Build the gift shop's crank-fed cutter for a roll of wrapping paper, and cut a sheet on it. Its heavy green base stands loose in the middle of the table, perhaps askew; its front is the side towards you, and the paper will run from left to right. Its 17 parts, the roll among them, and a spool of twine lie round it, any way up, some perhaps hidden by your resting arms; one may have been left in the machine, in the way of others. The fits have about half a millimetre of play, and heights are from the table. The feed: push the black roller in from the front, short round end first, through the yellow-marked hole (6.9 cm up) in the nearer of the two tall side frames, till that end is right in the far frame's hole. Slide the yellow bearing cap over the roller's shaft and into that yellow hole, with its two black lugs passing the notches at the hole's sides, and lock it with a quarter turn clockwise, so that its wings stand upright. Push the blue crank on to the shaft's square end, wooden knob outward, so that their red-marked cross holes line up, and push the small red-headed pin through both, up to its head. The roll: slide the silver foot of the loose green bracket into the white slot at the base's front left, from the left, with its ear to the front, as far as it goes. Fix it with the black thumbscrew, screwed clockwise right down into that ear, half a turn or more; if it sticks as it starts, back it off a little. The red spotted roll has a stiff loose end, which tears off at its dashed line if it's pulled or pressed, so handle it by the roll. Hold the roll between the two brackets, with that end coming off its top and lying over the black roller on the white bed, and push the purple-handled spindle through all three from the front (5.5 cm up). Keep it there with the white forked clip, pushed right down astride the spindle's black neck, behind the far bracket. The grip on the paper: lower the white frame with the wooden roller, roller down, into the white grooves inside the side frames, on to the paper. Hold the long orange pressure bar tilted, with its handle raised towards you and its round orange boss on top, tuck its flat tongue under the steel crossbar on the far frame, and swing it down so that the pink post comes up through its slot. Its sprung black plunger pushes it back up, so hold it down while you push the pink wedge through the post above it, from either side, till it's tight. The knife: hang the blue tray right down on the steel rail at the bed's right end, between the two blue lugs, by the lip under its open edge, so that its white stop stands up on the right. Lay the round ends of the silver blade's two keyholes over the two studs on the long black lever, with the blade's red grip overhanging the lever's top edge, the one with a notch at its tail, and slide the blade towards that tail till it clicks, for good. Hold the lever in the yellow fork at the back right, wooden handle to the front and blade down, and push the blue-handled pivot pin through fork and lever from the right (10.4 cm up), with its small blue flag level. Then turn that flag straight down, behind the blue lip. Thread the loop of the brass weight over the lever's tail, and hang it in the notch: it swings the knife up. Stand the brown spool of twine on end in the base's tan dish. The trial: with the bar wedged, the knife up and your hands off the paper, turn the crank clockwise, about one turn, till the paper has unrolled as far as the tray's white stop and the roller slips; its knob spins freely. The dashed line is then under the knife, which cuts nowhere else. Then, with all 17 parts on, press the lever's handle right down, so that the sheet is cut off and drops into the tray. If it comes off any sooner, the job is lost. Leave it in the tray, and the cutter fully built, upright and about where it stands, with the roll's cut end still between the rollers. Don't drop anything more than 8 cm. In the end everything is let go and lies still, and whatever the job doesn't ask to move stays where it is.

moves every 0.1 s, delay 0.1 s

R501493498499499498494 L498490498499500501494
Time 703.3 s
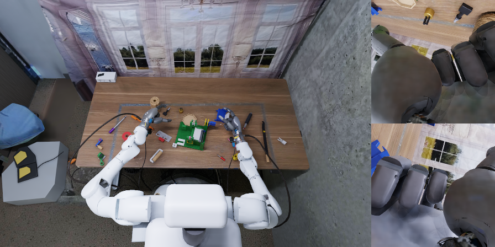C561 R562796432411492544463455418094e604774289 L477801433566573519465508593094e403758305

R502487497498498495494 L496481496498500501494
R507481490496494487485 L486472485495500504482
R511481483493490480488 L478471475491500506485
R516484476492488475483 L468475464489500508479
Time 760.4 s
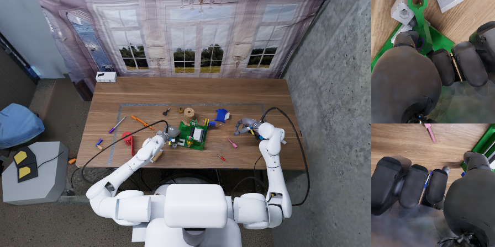C561 R580790398461590479461463415032e612768292 L493825402500600503521497598009e408764303

L507500498
L506499498
L507500498
L508500498
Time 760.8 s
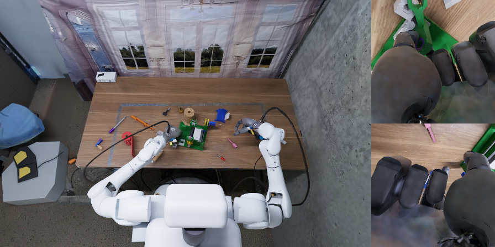C561 R580790398461590479461463415032e612768292 L496825401500600503521497598009e409765304

L507500498
L506499498
L507500498
L507500498
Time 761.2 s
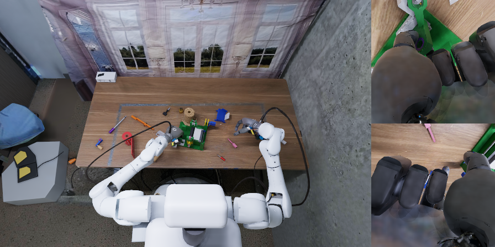C561 R580790398461590479461463415032e612768292 L498825401500600503521497598009e410766304

L506500498
L505500498
L504499498
L502499499
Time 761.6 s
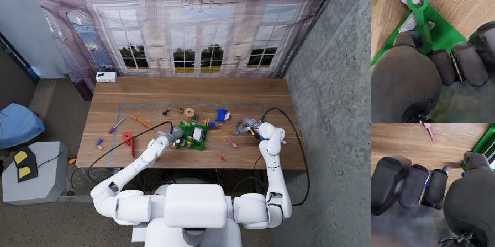C561 R580790398461590479461463415032e612768292 L500825400500600503521497598009e411767304

L502499499
L502500499
L502500499
L502499499
L502499499
L502500499
L502500499
L502499499
L502500499
L502500499
L502499499
L502500499
L502500499
L502499499
L502500499
L502500499
L502500499
L502500499
L502500499
L502500499
L502500499
L500500500
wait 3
L500500500500500500514
L500500500500500500514
L500500500500500500510
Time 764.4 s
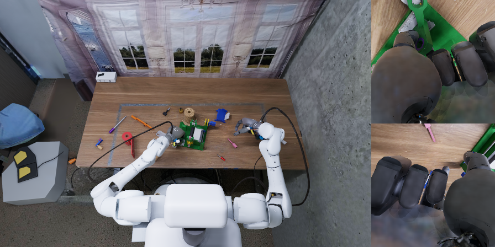C561 R580790398460590479462463415032e612768292 L500825400500600503521497598013e411767304

hold
L498499501
L498499501
L498500501
L498500501
L498500501
L498500501
L498500501
L498500501
L498500501
L498500501
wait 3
L499493500
L499486500
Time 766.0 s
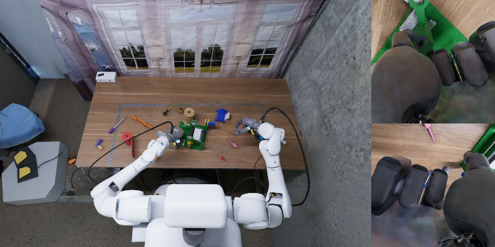C561 R580790398460590479462463415032e612768292 L500825400500600503521497598018e411766305

L499469501501499499500
L499457503501498499500
L487453519502485495509
L476456534504473491509
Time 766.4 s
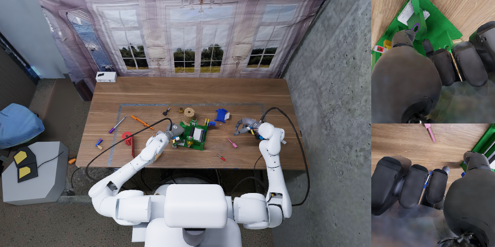C561 R580790398460590479462463415032e612768292 L498813401501600503516497599020e410765305

L467472543504468490511
L467487544503469490508
L464501548502468490509
L463507552502468489506
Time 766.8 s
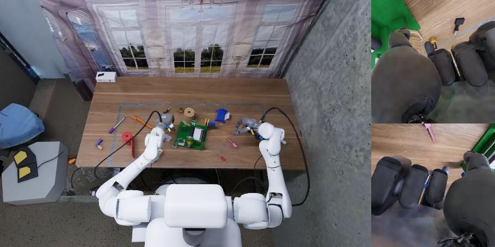C561 R580790398460590479462463415032e612768292 L485803419511599511472493596033e418771307

L464515554503468490509
L463522555503468491507
L471533550502470491500
L475540546501473491500
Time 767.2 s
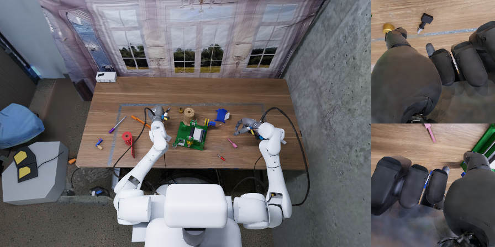C561 R580790398460590479462463415032e612768292 L472809441518596523433495574042e437776314

L487539531499483495500
L493533518499492498500
L498518509
L500507502
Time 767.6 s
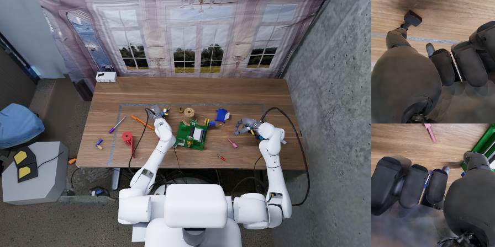C561 R580790398460590479462463415032e612768292 L467822452519594527419499559042e453776321

hold
L502499501
L502499501
L502499501
L502499501
L502499501
L502499501
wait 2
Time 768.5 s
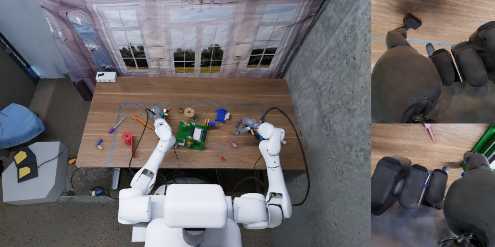C561 R580790398460590479462463415032e612768292 L467823452519594527419500558042e453776321

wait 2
L502507502
L503513505500498500500
L503517504
L502516504
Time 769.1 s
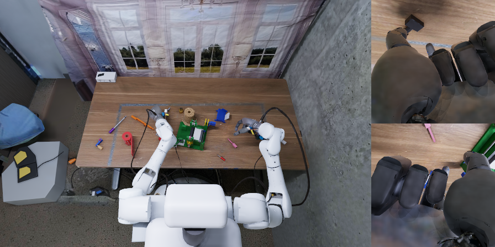C561 R580790398460590479462463415032e612768292 L468825454519594528418499558042e456775322

L500514503
L500511503
L501508502
L501507502
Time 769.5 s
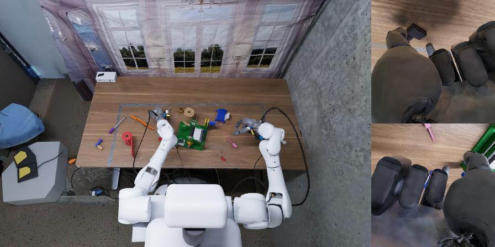C561 R580790398460590479462463415032e612768292 L469830455519594528418500557042e458774324

L501508502
L500508502
L500507501
L499504500500500500460
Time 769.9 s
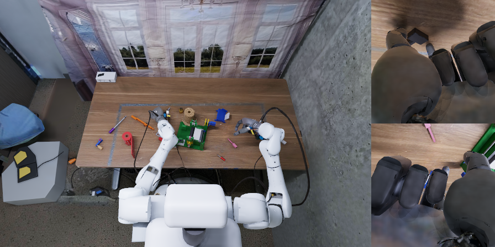C561 R580790398460590479462463415032e612768292 L470833456519594528418500557042e459774324

L499502500500500500460
L498501499499499500478
L499501499499500500478
L499501499500500500478
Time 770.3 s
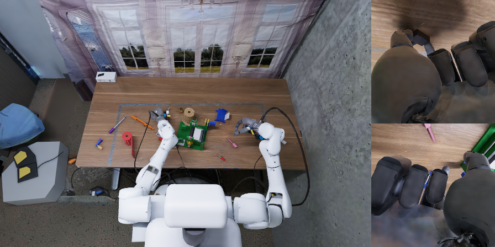C561 R580790398460590479462463415032e612768292 L470833456519594528418500557025e460774325

hold
L499502499
hold
L499501499
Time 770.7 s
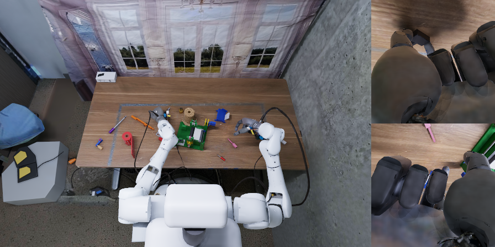C561 R580790398460590479462463415032e612768292 L470833456519594528418500557025e459774325

L499502499
L499502499
L499502499
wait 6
L499494499
L499487499
L500470497501503505490
L502456496503507509490
L508456489505515515490
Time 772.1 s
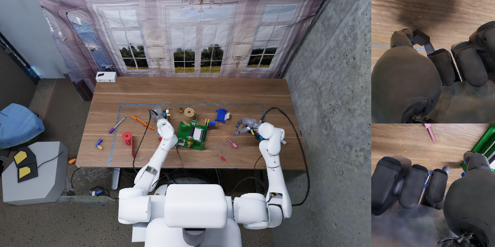C561 R580790398460590479462463415032e612768292 L469824455515595527420495560025e454775323

L512463482506520521490
L514473475506522524490
L518476473505523524490
L517480471505523524490
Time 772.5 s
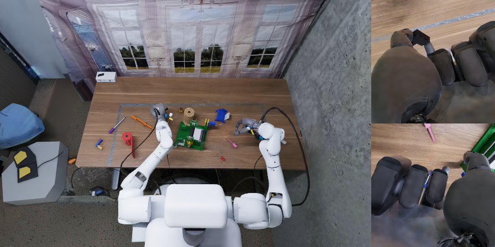C561 R580790398460590479462463415032e612768292 L470813448495594533441471575025e440776317

L517482471506523523490
L517485470505523523490
L515487469505523524490
L514487469505523524490
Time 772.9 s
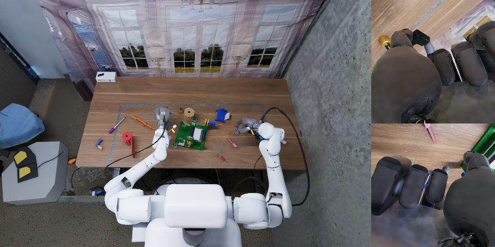C561 R580790398460590479462463415032e612768292 L474806437476586545480450585025e422771311

L514489468505522523490
L514490469505522523490
L514492469505522524490
L513493469505522524490
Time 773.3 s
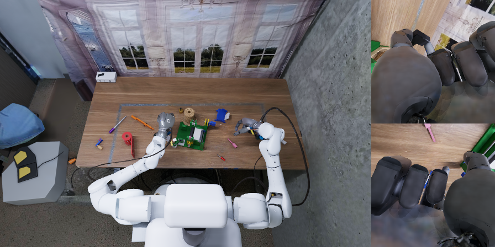C561 R580790398460590479462463415032e612768292 L478802425465572560524445580025e407761307

L513492470505522523490
L512493470505522523490
L512494470506522523490
L512497471506522524490
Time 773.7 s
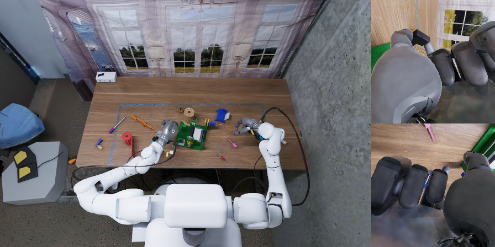C561 R580790398460590479462463415032e612768292 L482800414465554576564454562025e397750304

L512500471505522524490
L511502472505521523490
L511504473506521523490
L510510475505520522490
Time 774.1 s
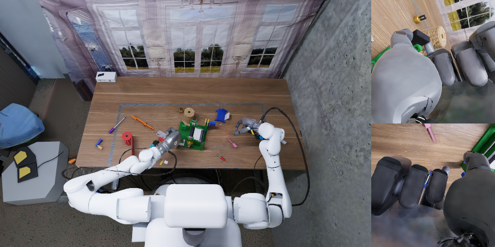C561 R580790398460590479462463415032e612768292 L486801403475536590591477535025e391740303

L508514478504519521490
L505517486503512513490
L504520491502506506490
L502515495500502502490
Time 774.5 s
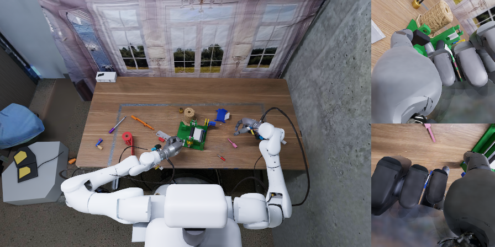C561 R580790398460590479462463415032e612768292 L488807396487526596599499514025e390737302

L502507496
hold
L502499500
L501498500
hold
hold
L501498500
L501498500
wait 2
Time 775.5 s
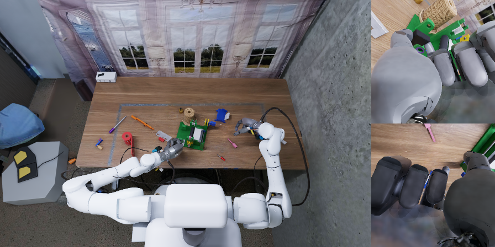C561 R580790398460590479462463415032e612768292 L488810394488526596599500513025e391739302

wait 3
L500503500
L499506500499500499490
L499507500
L500508499
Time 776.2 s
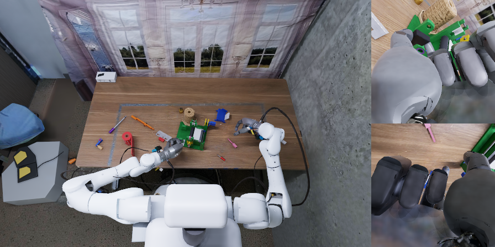C561 R580790398460590479462463415032e612768292 L488811395488526596599500513025e391739302

L501507499
L501506498
L501503499
L501502499
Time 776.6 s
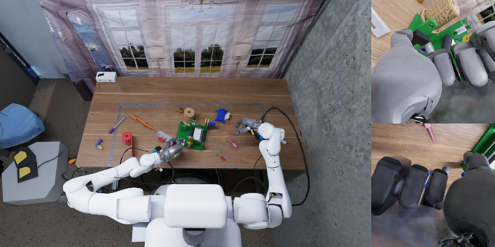C561 R580790398460590479462463415032e612768292 L488812395488527596599499513025e391740302

L501502499
L501501499
L502501499
L502501499
L501502499
L501502499
L501501499
hold
L501501499
L501501499
L501502499
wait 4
L502501500498501499490
L502501500
L501501502
L500502502
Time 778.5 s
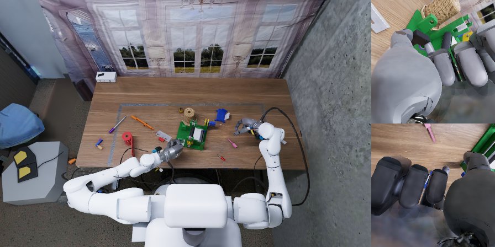C561 R580790398460590479462463415032e612768292 L489813394489529595599498512025e391740302

L499503501
L499503500
L500505500
L500506500
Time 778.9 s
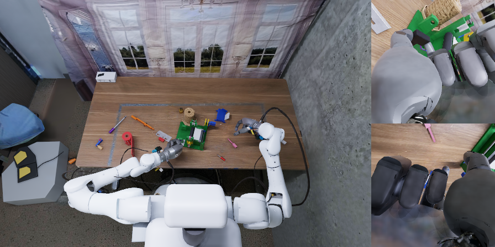C561 R580790398460590479462463415032e612768292 L488814394489529595599499512025e392741302

L500506500
L500506500
L500506499
L499508499
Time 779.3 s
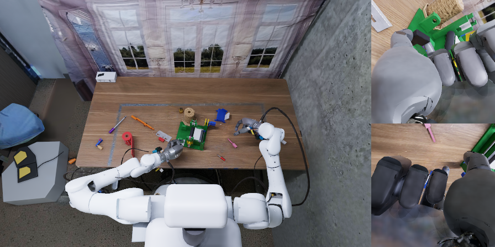C561 R580790398460590479462463415032e612768292 L489816395489529595599498512025e392742303

L500507500
L500505500
L500504500e502506495
L500502499e501505495
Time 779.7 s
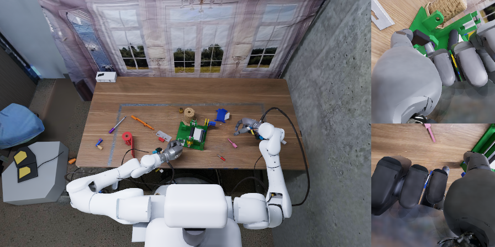C561 R580790398460590479462463415032e612768292 L488818395489529595599499512025e393743302

L500500500
hold
hold
hold
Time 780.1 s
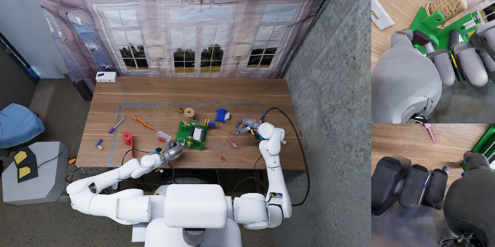C561 R580790398460590479462463415032e612768292 L488818395489528595599498512025e393744301

L500500500500500500515
L500500500500500500515
L500500500500500500514
hold
hold
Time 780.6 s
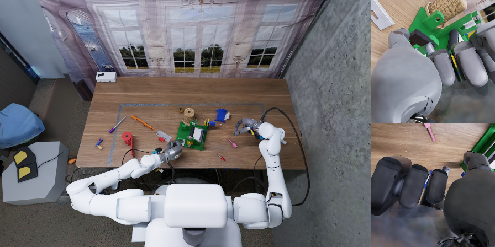C561 R580790398460590479462463415032e612768292 L488818395489528595599498512034e393744301

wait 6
L501498493
L502496487
L503493478499498499500
L503492473498497497500
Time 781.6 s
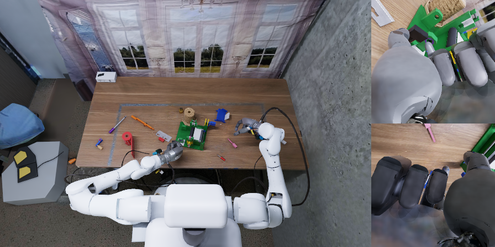C561 R580790398460590479462463415032e612768292 L489817392488529595599498513035e392744300

L504493481492489490500
L501495493488482484500
L502493503487479482500
L501494504487478482500
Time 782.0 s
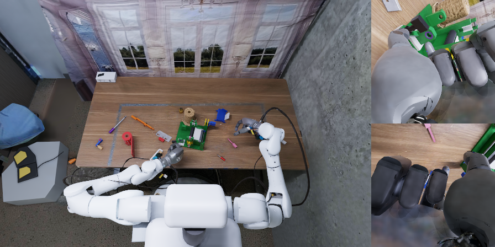C561 R580790398460590479462463415032e612768292 L489816386477544587594486532035e392743298

L502493506487478482500e507516496
L501494506487479481500
L500493508487478481500
L499494508487478482500
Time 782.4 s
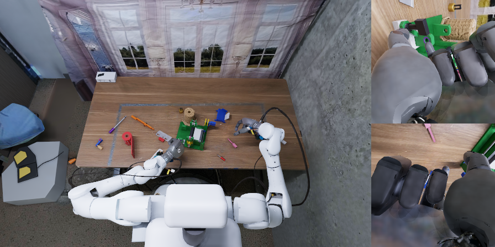C561 R580790398460590479462463415032e612768292 L489814388466570563570474567035e395750297

L501493508487478482500
L500494508487478482500
L500494509487478482500
L499495509487478482500
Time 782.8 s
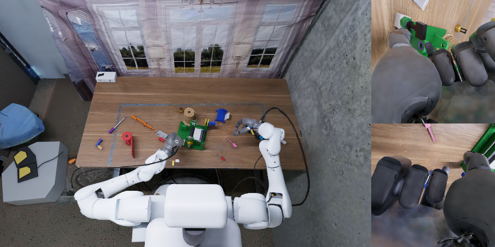C561 R580790398460590479462463415032e612768292 L489813390470587540543475587035e399756297

L499496509487478482500
L498497509487477482500
L497499509487479483500
L497500508488480484500
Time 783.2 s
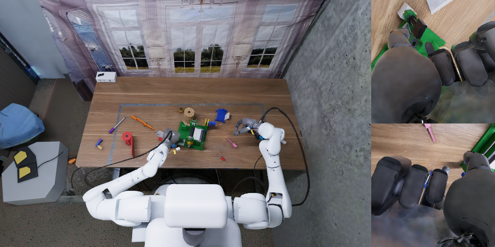C561 R580790398460590479462463415032e612768292 L490812393488599511505489599035e406764298

L496501507491484488500
L498503505493489491500
L498504502496494496500
L498502501
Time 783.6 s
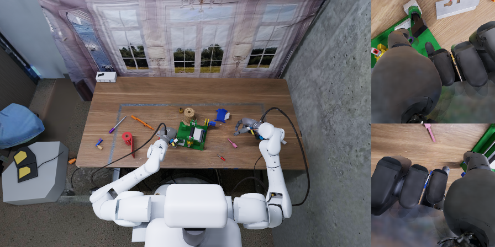C561 R580790398460590479462463415032e612768292 L490812395499600501489499599035e411768299

hold
hold
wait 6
L499503501500503500500
L499507501500506500500
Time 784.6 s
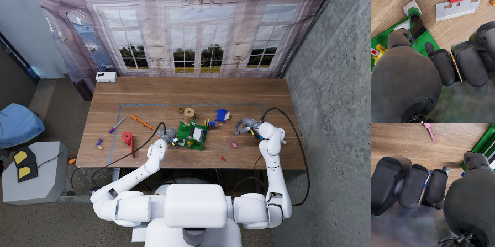C561 R580790398460590479462463415032e612768292 L490813395500600500488500599035e411768299

L497508501501506501500
L497508501500505501500
L498509500500504500500
L497506501
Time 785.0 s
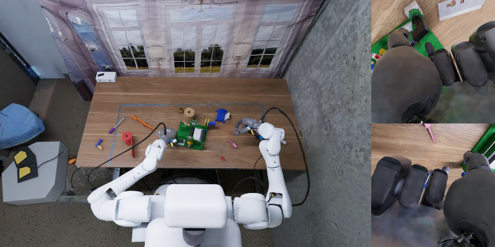C561 R580790398460590479462463415032e612768292 L490816396500600500496500600035e409767298

L497506499
L499507499
L499505499499501500464
L500503498499501500464
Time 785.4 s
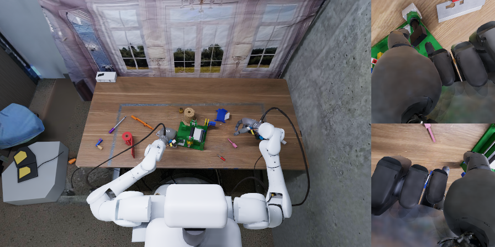C561 R580790398460590479462463415032e612768292 L489817396500600500496500600022e408766297

L499500499500501500491
hold
hold
hold
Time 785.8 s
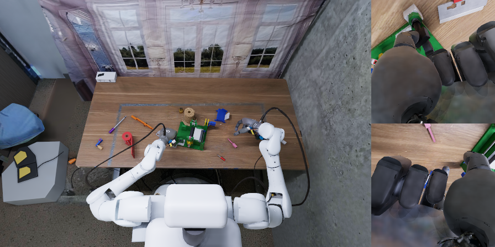C561 R580790398460590479462463415032e612768292 L489818396500600500497500600007e408766297

hold
hold
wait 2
L500501500500507501496
L500503500500515501496
